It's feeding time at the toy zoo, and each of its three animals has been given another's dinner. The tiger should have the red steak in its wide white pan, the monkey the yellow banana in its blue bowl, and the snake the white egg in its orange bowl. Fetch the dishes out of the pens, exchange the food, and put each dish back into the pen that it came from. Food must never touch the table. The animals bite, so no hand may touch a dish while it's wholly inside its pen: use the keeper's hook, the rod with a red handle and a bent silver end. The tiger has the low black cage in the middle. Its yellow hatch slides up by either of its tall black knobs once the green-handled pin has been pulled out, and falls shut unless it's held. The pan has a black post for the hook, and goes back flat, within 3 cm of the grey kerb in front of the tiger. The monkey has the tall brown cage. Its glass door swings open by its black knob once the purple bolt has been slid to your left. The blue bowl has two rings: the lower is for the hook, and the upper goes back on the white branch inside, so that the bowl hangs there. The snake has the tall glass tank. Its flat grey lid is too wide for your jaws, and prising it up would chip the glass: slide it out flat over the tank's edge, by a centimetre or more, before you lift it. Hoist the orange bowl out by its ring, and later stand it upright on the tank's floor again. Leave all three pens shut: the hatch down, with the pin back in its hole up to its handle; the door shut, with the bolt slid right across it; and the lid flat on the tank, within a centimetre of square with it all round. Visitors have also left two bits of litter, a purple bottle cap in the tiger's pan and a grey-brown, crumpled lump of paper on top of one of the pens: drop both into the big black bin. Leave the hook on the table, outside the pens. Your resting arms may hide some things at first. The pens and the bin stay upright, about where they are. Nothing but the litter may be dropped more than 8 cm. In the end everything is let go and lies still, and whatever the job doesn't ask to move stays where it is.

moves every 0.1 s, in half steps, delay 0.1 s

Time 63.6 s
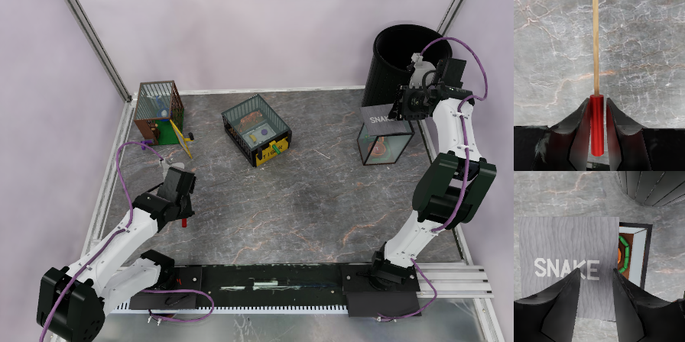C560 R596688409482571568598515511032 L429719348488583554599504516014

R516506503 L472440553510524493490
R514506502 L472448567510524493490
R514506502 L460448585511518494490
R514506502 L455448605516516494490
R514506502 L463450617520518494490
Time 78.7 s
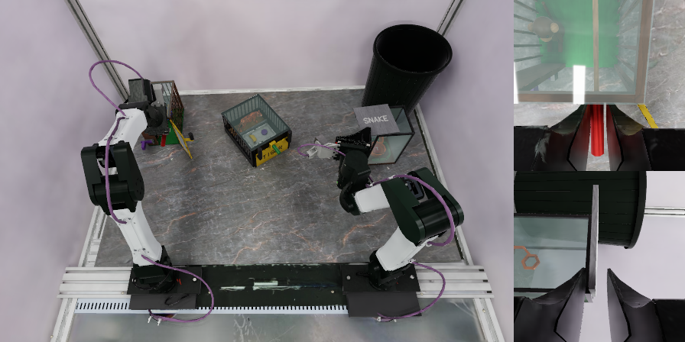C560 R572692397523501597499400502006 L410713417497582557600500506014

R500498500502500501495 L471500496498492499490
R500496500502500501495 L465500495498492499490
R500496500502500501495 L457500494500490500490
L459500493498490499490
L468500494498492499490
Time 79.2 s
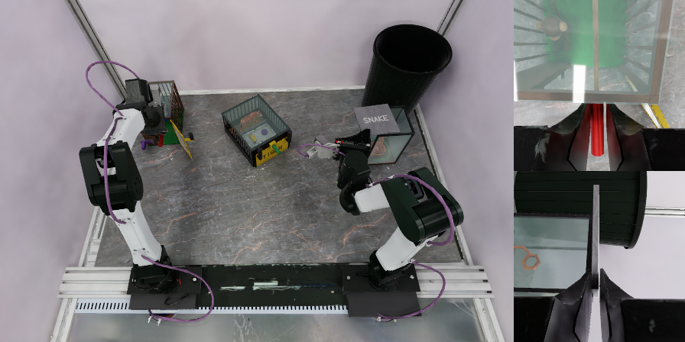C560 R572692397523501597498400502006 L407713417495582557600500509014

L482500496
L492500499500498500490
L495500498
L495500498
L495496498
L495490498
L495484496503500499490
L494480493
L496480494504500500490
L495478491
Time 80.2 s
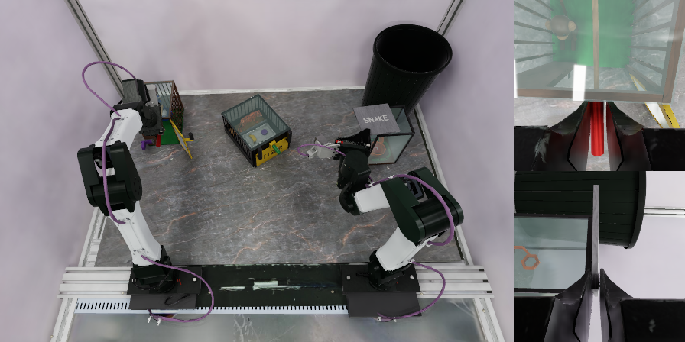C560 R572691397523501597499400501006 L405712417494581558600500510014

L494480489
L496486489
L496492489
L495496491
L495496491
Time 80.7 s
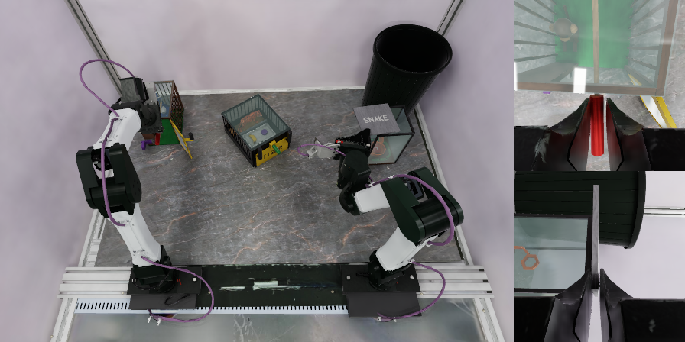C560 R572691397523501597499400501006 L405710417494580559600500510014

L495496491
L495496491
L494496493
L494496495
L495498498
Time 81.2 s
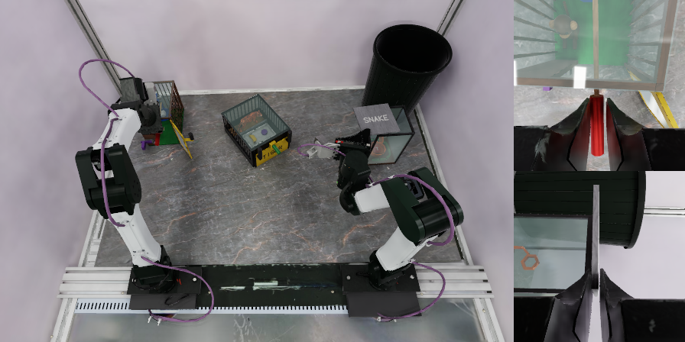C560 R572691397523501597499400501006 L405709416494581558600500510014

L496500500
hold
hold
hold
hold
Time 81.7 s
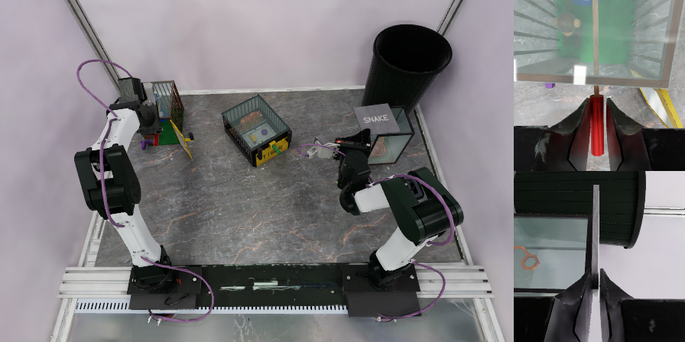C560 R572691397523501597499400501006 L404709415494581558599500511014

L503500503
L503500503
hold
L503500503
hold
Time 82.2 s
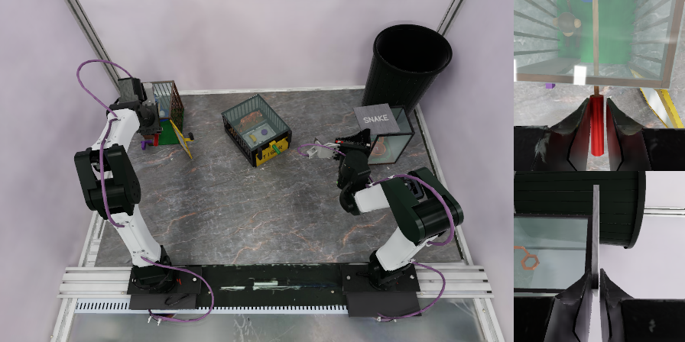C560 R572691397523501597499400501006 L404709415494581558599500511014

hold
R503496497496504498495 L501498503
R507492494493506497495 L502498505502500501490
R490472483493516497495 L502496505
R475454467493524497495 L501494507
R449456462495526498495 L501496507
R431470463493522497495 L501496507
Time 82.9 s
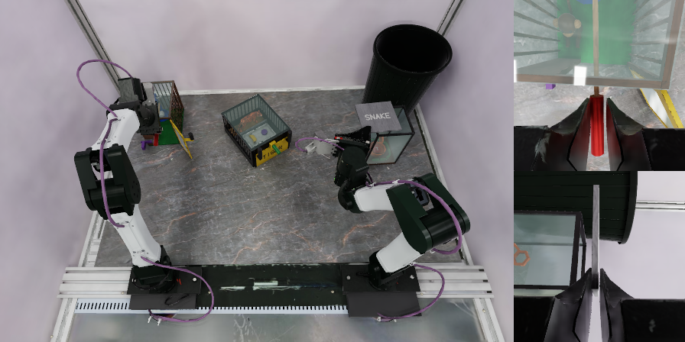C560 R569685395528500596499400500006 L404709415494581559599500511014

R431490463491522496495 L502496505
R463508470487520494495 L502496505
R459518475488514501495 L502496505
R450526480489510506495 L502496505
R432528480491506511495 L502496505
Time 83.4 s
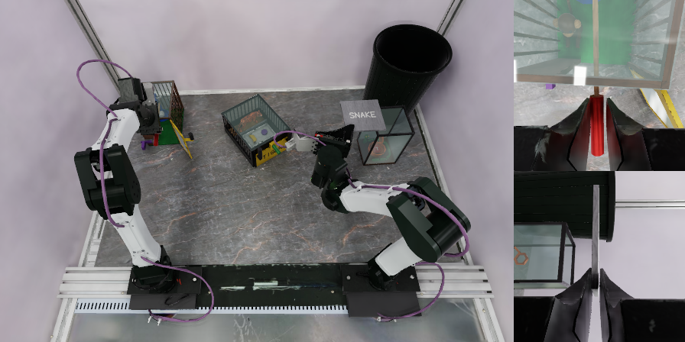C560 R556679391533499594501400499006 L404709415494581559599500511014

R431524482492498523495 L499496506
R451524482493498534495 L499496506
R482530487491500544495 L499496506
R496530489490500551495 L499496506
R506528487492500553495 L498496505
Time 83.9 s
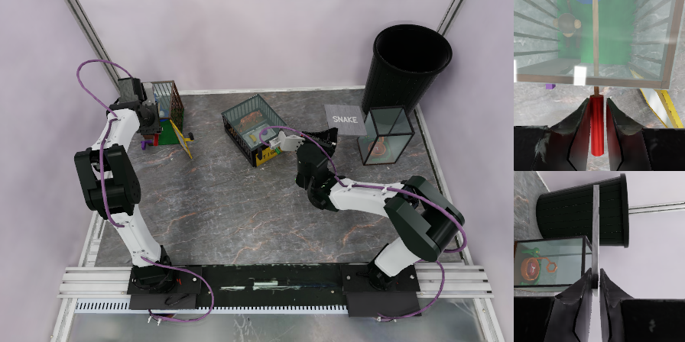C560 R545680390529506595520402500006 L404709415494581559599500511014

R508530488491500555495 L498496505
R507536490491500555495 L498496505
R509538491490500557495 L498496504
R507536490490500557495 L498498504
R503534488490498557495 L498498505
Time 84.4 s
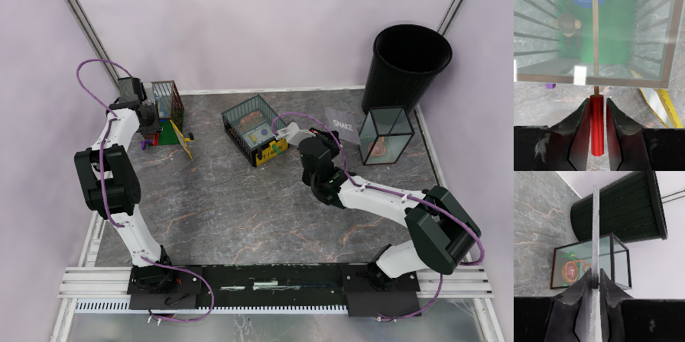C560 R546683389524518595555417501006 L404709415494581559599500511014

R504538486489498559495 L499498506
R506544483487498558495 L498498505
R513560480485498557495 L500500504
R522576475482498555495 L500500504
R531574481486496555495 L500500504
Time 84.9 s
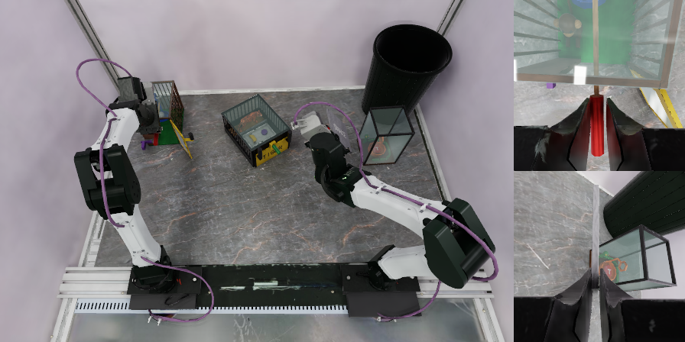C560 R548686388516525595580440503006 L404708415494581558599500511014

R534566487489496554495 L498500504
R533556491493496556495 L498500505
R528548491495494559495 L500500504
R525550489495492559495 L500500504
R522550490495490561495
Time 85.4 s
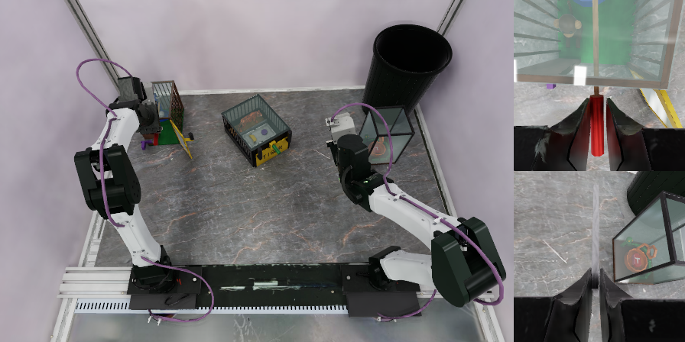C560 R558694387507533594596473503006 L404708416494581559599500511014

R519548491497490560495
R515546491497488560495
R520554489497486560495
R524558491499482561495
R535560491499486552495
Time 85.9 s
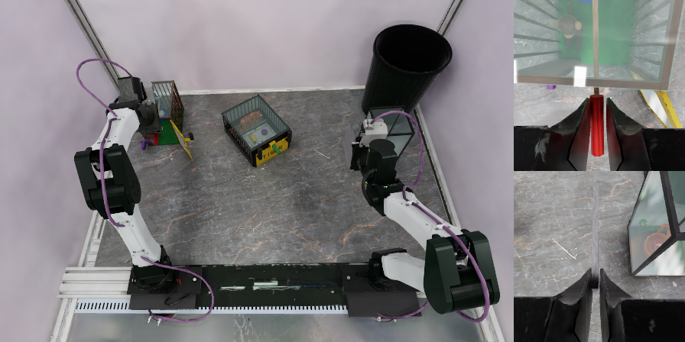C560 R568702387495534594600507502006 L404708416494581559599500511014

R536564492498486543495
R527554493497486531495
R519546491500490520495
R514544489498494510495
R504542486498494505495
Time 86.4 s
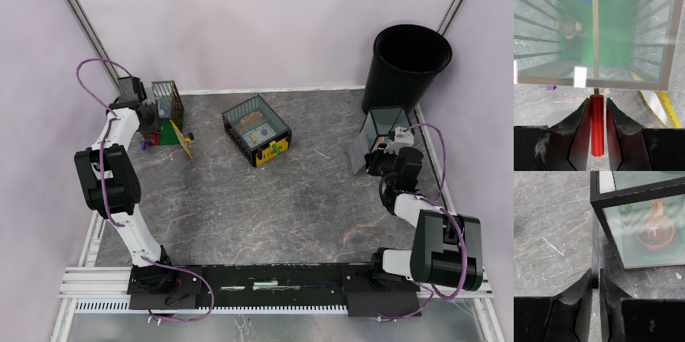C560 R578711387490534594597525501006 L404708416494580559599500511014

R502542486495496502495
R501522494496496498514
R501504503500496496513
R499504502499496497511
R499506502
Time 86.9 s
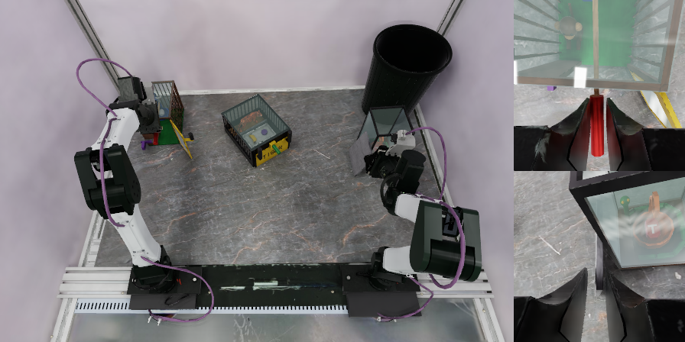C560 R580713387489533594596527502017 L404708416494580559599500511014

R500506500
R499510497
R495526472487496499500
R492540450481496503500
R489546440477496503500
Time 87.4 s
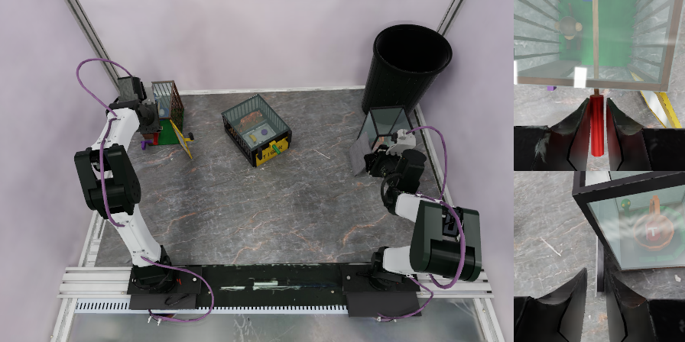C560 R580712387488533594596527503018 L404708416494580559599500511014

R493530438482496501500
R496520441485496500500
R499510445489496500500
R498512451489496500500
R494524456487496501500
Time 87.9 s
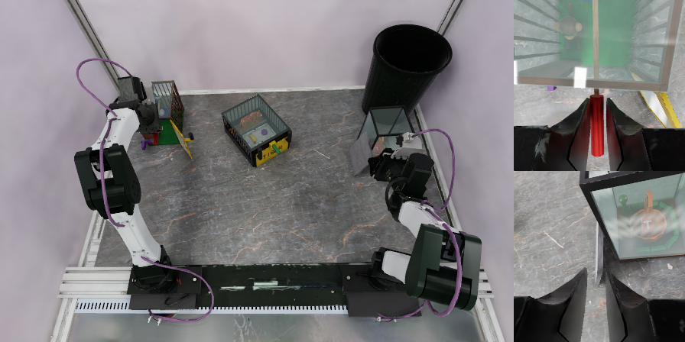C560 R581707381488531594597525503018 L404708416494580559599500511014

R491534461486496502500
R493534466486498502500
R496530470488498501500
R497526472491500500500
R497524472491500500500
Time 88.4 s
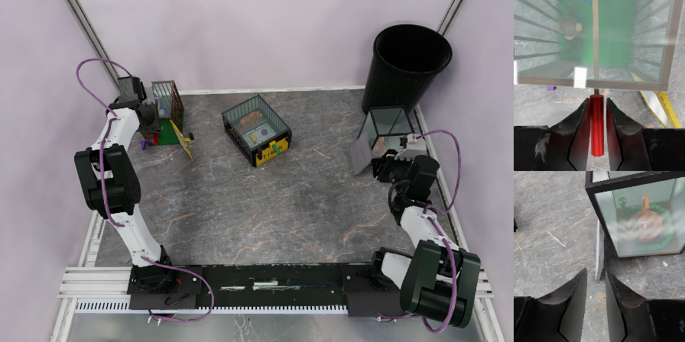C560 R582704379489530595597525504018 L404708416494580559599500511014

R496526474491498500500
R495534476488498501500
R495540478488498503500
R492542479486498502500
R491542481486498502500
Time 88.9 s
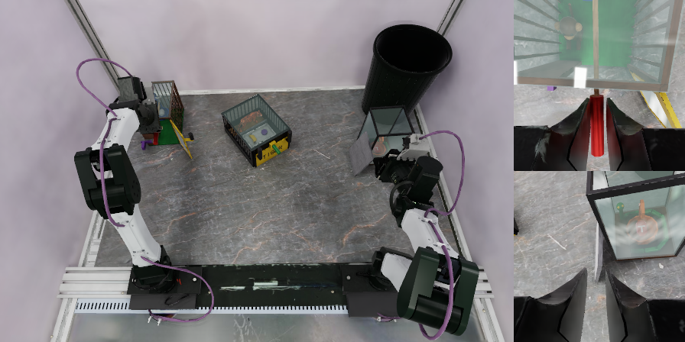C560 R582702378489529595597524504018 L404708416494580559599500511014

R492542479486498502500
R493538481488498501500
R493526486493498501500
R496510494
hold
